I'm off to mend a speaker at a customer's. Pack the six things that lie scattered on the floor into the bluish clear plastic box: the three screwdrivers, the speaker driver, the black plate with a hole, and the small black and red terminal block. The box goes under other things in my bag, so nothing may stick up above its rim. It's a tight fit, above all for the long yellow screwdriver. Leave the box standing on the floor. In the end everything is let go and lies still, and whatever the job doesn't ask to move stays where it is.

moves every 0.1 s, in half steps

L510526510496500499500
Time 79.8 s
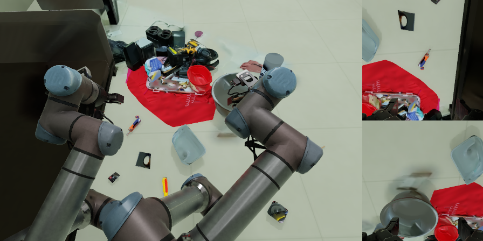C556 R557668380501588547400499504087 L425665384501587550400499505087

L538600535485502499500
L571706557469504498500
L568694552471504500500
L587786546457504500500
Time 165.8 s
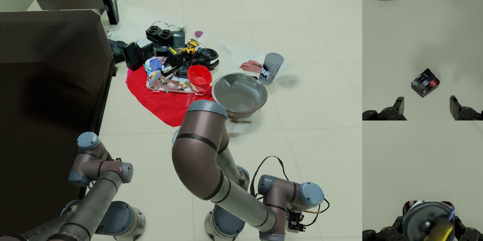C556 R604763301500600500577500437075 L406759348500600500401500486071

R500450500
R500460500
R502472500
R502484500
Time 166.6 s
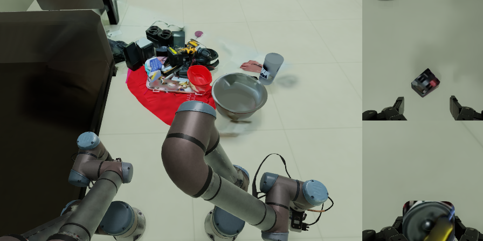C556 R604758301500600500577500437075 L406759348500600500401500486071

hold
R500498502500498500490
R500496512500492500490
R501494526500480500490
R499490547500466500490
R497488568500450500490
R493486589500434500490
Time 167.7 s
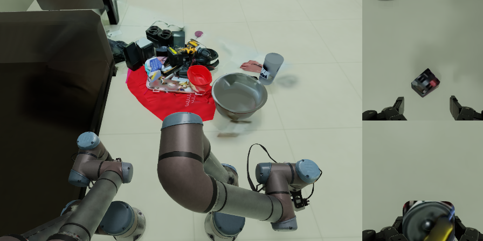C556 R601755320500600500598500481075 L406759348500600500401500486071

R432478671500378500490
R412478679500372500490
R392478681500366500490
R369478679500362500490
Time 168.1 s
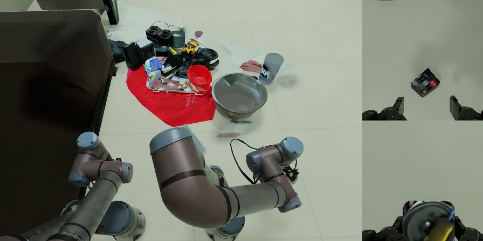C556 R592752341500600500594500533075 L406759348500600500401500486071

R348478676500358500490
R327478665500358500490
R308480653500358500490
R293480638500358500490
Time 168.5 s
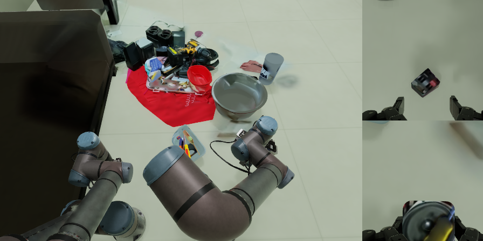C556 R573750362500600500560500580075 L406759348500600500401500486071

R283482619500362500490
R277484598500366500490
R275484578500374500490
R281486556500380500490
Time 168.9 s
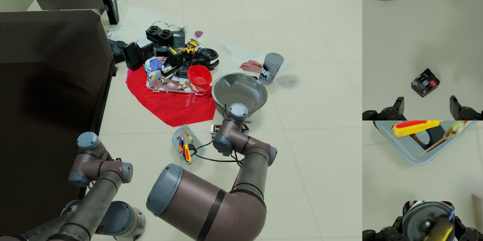C556 R550748374500600500514500599075 L406759348500600500401500486071

R289488538500390500490
R307490523500400500490
R327492511500412500490
R351492501500426500490
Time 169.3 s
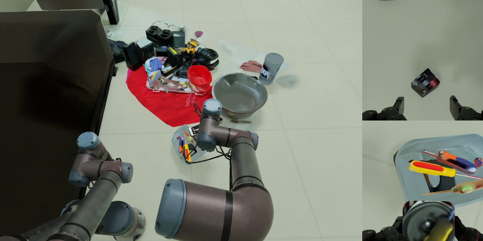C556 R523747379500600500466500594075 L406759348500600500401500486071

R381494497500442500490
R413496495500458500490
R444498497500474500490
R467498497500484500490
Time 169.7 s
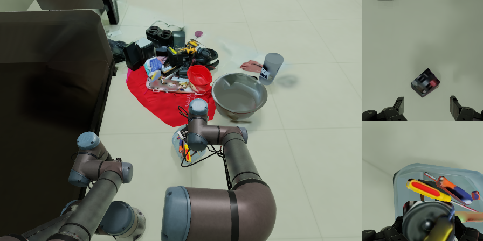C556 R512746378500600500448500585075 L406759348500600500401500486071

R484498499500492500490
R492498500
hold
hold
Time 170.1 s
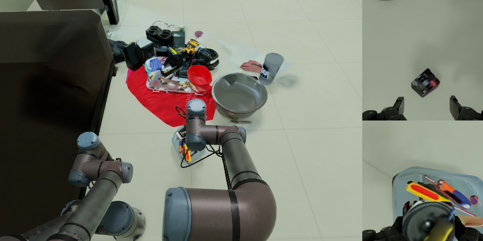C556 R510746378500600500446500584075 L406759348500600500401500486071

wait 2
R500518502
R502558502
R504596501500498500490
R505606497
R505586495
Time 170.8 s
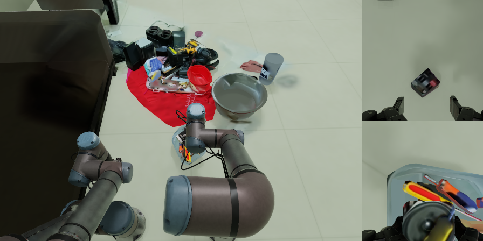C556 R510755378500600500445500584075 L406759348500600500401500486071

R505558495
R504532497
R502516498
R502508500
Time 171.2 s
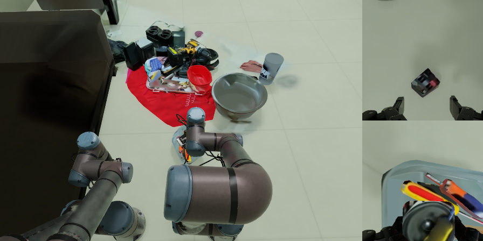C556 R510760378500600500445500583075 L406759348500600500401500486071

R502504500
hold
hold
hold
R502502500500500500514
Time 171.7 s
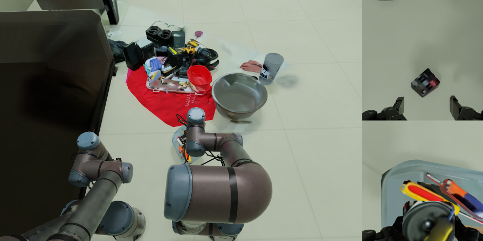C556 R511760378500600500445500583075 L406759348500600500401500486071

R502500500500500500507
R500500500500500500507
R500500500500500500507
R500488500500500500507
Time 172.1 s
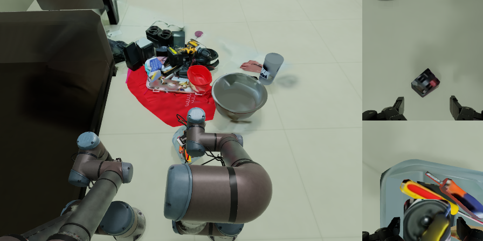C556 R511760378500600500445500583083 L406759348500600500401500486071

R500476500
R500470500
R500462500500500500506
R500460500500500500506
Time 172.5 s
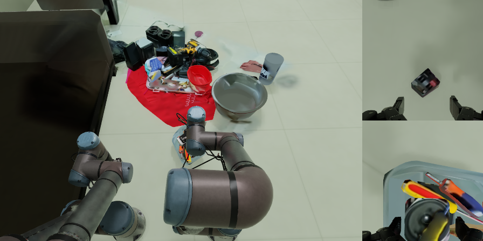C556 R511758378500600500445500583082 L406759348500600500401500486071

R500468500500500500506
R500476500500500500506
R500486502
R500492502
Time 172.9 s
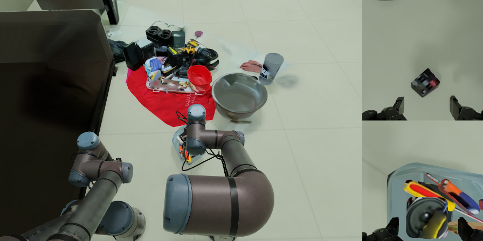C556 R511755378500600500445500583088 L406759348500600500401500486071

R500494502
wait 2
R508486509502500502500
R528452529507500505500
R564400554514500509500
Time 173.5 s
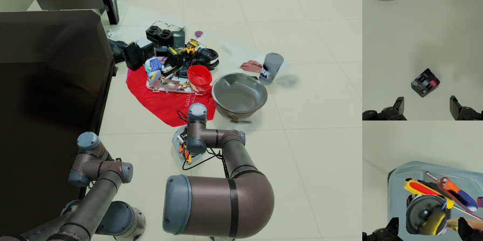C556 R512752379499600501445499583088 L406759348500600500401500486071

R607336576525498513500
R650272584536498515500
R627304564531498512500
R650266547538498509500
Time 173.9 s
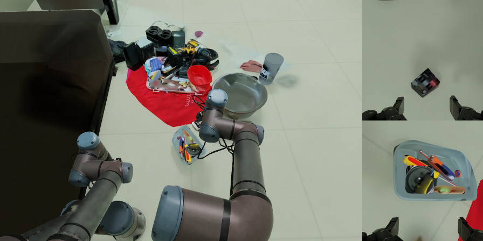C556 R526731389493599512445486582088 L406759348500600500401500486071

R611324525527498505500
R630284506535498501500
R637252481542496494500
R610294478533498493500
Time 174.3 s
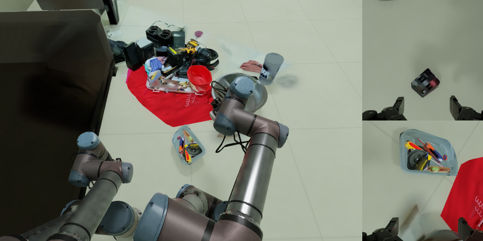C556 R542705391492596526444474579088 L406759348500600500401500486071

R607276456538496488500
R590282439536498485500
R572296432533498483500
R551332439527498484500
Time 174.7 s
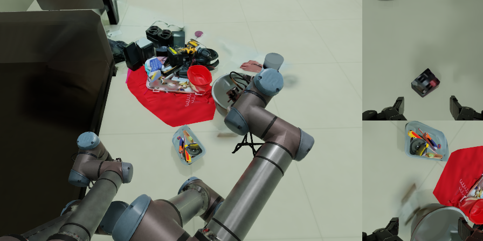C556 R554679385497592540442466574088 L406759348500600500401500486071

R530386455520498488500
R515432473511498492500
R507464486507500494500
R503482493
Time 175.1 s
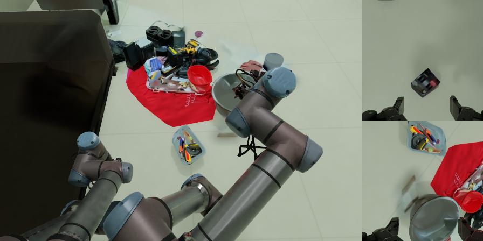C556 R557669380500589546440464571088 L406759348500600500401500486071

R502492498
R500496498
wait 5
L503524493
L507568474500502500500
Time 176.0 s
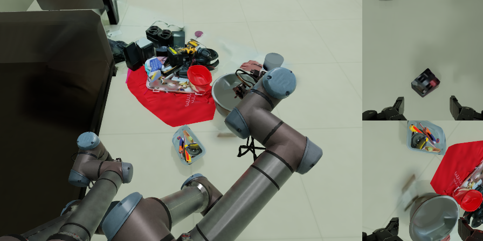C556 R557668380501589546440463571088 L406759348500600501401500486071

L509588462498504500500
L507578464
L505556473
L503532483
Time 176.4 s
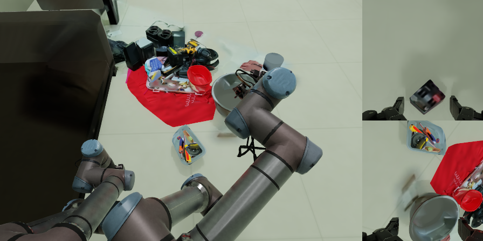C556 R557668380501589547440463571088 L407768344500600500401500487071

L500516492
L499508496
L500504498
hold
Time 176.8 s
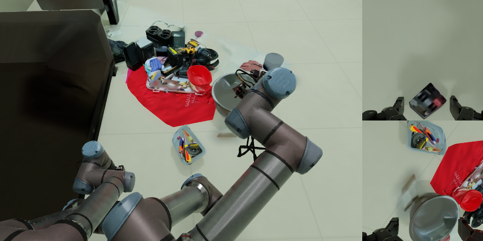C556 R557668380501589547440463571088 L407770344500600500401500488071

hold
hold
L500500498500500500460
L500500498500500500460
L500500498500500500460
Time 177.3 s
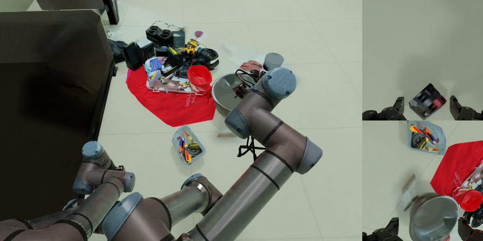C556 R557668380501589547440463571088 L407770344500600500401500488066

hold
L500488500500500500460
L500476500500500500460
L500464500500500500460
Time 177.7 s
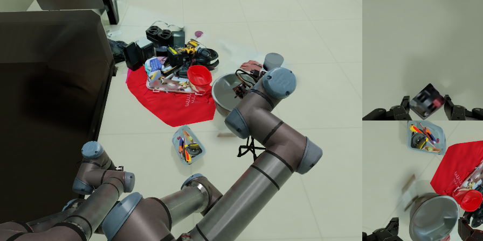C556 R557668380501589547440463571088 L407769343500600499401500488055

L501454504502500500460
L500452502
L500462502
L500474502
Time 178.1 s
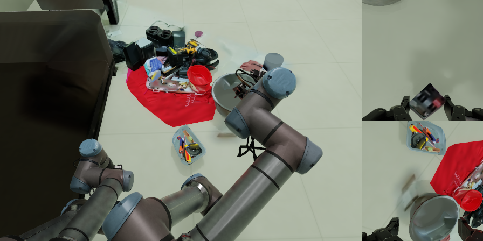C556 R557668380501589547440463571088 L407764343500600500401500488055

L500484502
L501490504
L501494504
L501496504
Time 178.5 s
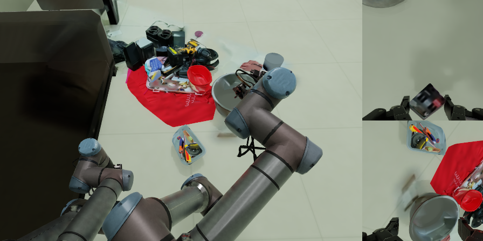C556 R557668380501589546440463571088 L407763343500600500401500488055

L501498504
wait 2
L507494515500506500490
L530480549500518500490
L567462601500540500490
L619444656500562500490
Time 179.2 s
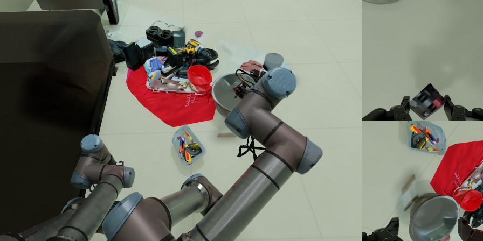C556 R557668380501589546440463571088 L409761347500600500400500492055

L682432702500584500490
L660446668500570500490
L712446682500582500490
L667464630500562500490
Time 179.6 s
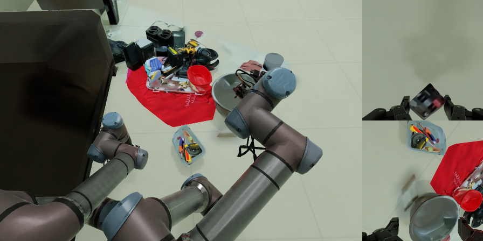C556 R557668380501589546440463571088 L430753371500600500403500526055

L724466640500576500490
L676478601500558500490
L736480607500572500490
L685488577498554500490
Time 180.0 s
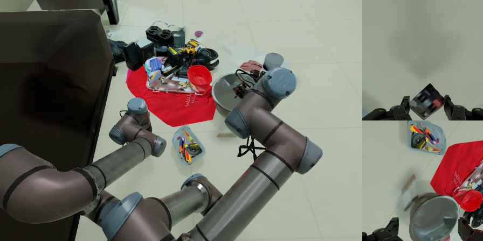C556 R557668380501589546440463571088 L454750385500600500414500551055

L735492575498566500490
L762500563498570500490
L713502545500556500490
L710506531500554500490
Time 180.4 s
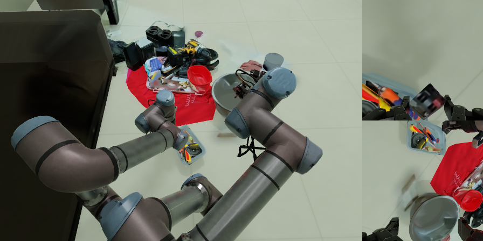C556 R557668380501589546440463571088 L482749393500600500431500572055

L667508517500542500490
L618506509500530500490
L574504503500518500490
L539504500500510500490
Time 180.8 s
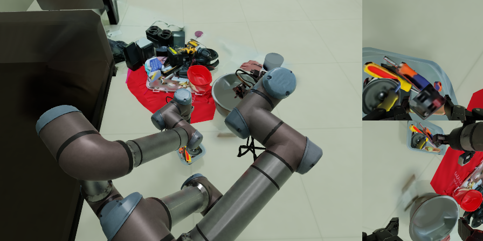C556 R557668380501589546440463571088 L497750395500600500441500581055

L518502500
L508502500
L504500501
hold
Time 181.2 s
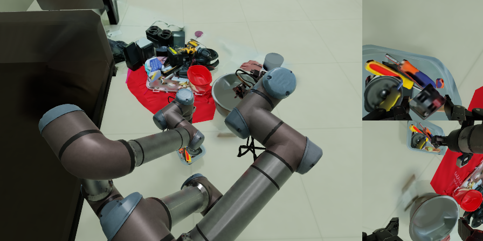C556 R557668380501589546440463571088 L499750395500600500443500582055

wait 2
L504520501
L507558505500500502490
L507576505
L505570503
L502550502
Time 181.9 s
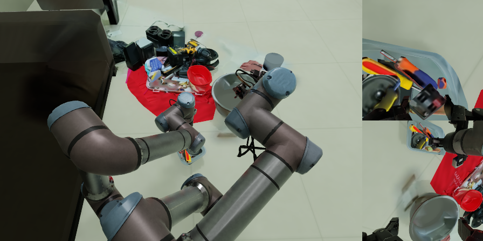C556 R557668380501589546440463571088 L500757396500600500443500582055

L500530500
L500516498
L498508498
L498506498
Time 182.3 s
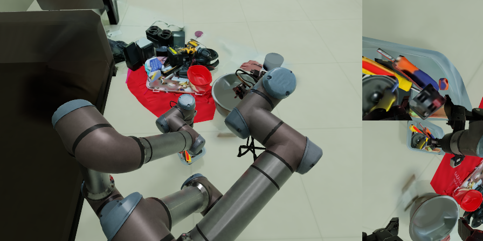C556 R557668380501589546440463571088 L500759396499600500443500582055

L498504498
L498504498
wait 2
L498502498500500502514
L500500498500500502507
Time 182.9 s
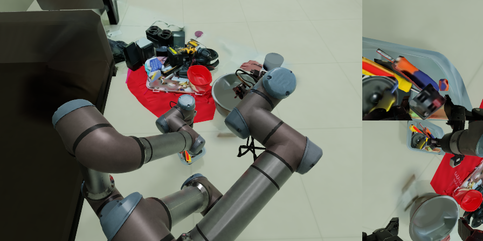C556 R557668380501589546440463571088 L500760396499600500443499582055

L500500500500500502507
L500498500500500500507
L500486500500500500506
L500474500
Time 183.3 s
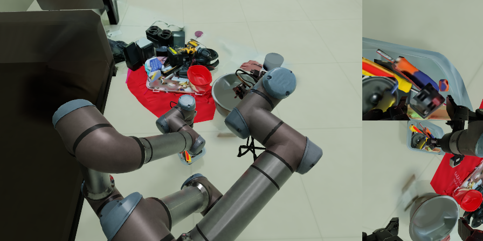C556 R557668380501589546440463571088 L500760395499600500443499582062

L500462500
L502458502
L502456502500500500525
L502456502500500500525
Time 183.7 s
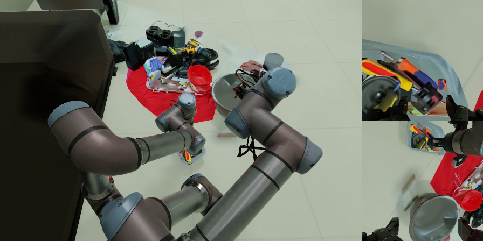C556 R557668380501589546440463571088 L500756395498600500443499582062

L502466502500500500525
L502474502500500500525
L502484502500500500515
L502488502
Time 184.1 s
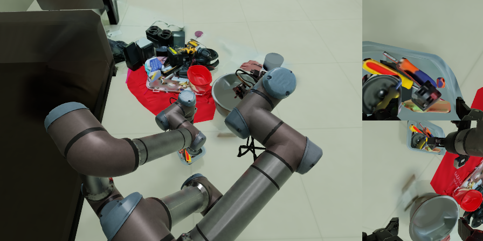C556 R557668380501589546440463571088 L500753395498600500443499582087

L502492502
L500494502
L500494502
L500494502
L500494502
L502494502
L502496502
L502496502
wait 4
L518468500
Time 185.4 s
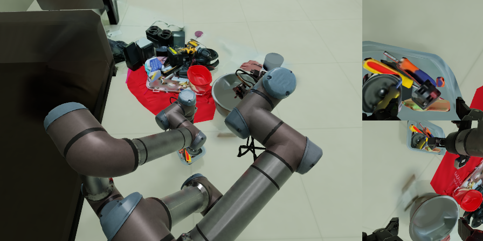C556 R557668380501589546440463571088 L500752396498600500443499582087

L556400493500500498500
L588334480
L592314471
L572350473
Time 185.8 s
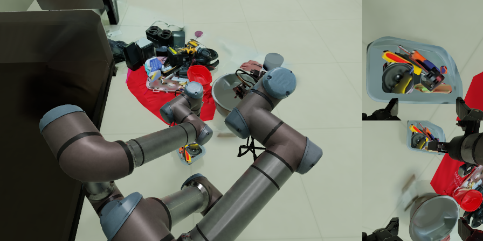C556 R557668380501589546440463571088 L507739395499600500443499582087

L547398478
L524444487
L513472493
L505488497
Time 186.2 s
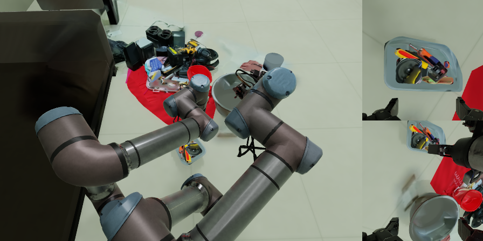C556 R557668380501589546440463571088 L512727393499600500443499582087

L504496497
hold
hold
hold
